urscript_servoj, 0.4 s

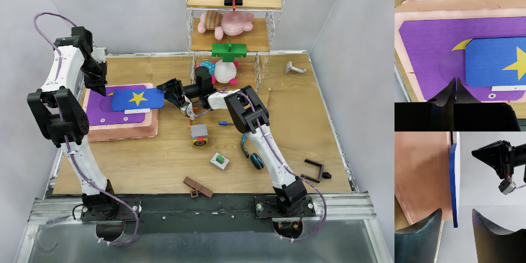R joints 31 154 105 46 -75 -92, 453 143 95, -26 96 -1, 2 1 100, 44. L joints 6 117 111 -68 1 4, 420 356 147, 27 2 -96, 5 -100 -1, 0. Camera -167 -19 861, 49 2 -87, -1 -100 -2
servoj([0.5362, 2.6830, 1.8382, 0.7963, -1.3062, -1.6026]) # right
rq_move(118) # right
servoj([0.1056, 2.0398, 1.9304, -1.1795, 0.0133, 0.0777]) # left
rq_move(255) # left

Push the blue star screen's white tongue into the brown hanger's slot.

servoj([0.5362, 2.6830, 1.8370, 0.8016, -1.3062, -1.6026]) # right
rq_move(133) # right
